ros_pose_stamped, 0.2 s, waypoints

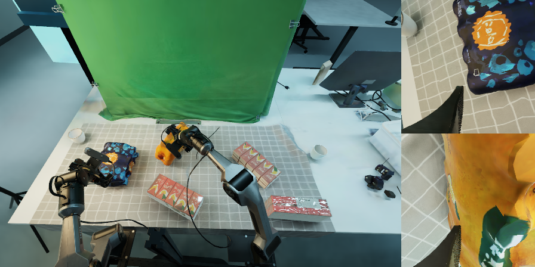R 432 87 159, 48 36 -80, 40 73 56, 99. L 218 389 206, 54 24 -81, -25 -87 -42, 97. Camera -103 -32 890, 62 0 -78, 4 -100 3
right_pose: {position: {x: 0.4323, y: 0.0868, z: 0.1589}, orientation: {x: 0.270, y: 0.910, z: 0.254, w: 0.186}}
right_gripper: {position: 0.0992}
left_pose: {position: {x: 0.2176, y: 0.3894, z: 0.2057}, orientation: {x: -0.933, y: 0.183, z: -0.253, w: 0.178}}
left_gripper: {position: 0.0971}

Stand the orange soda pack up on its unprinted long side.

right_pose: {position: {x: 0.4377, y: 0.0897, z: 0.1746}, orientation: {x: 0.279, y: 0.896, z: 0.284, w: 0.196}}
left_pose: {position: {x: 0.2176, y: 0.3893, z: 0.2058}, orientation: {x: -0.933, y: 0.183, z: -0.253, w: 0.178}}
left_gripper: {position: 0.0973}
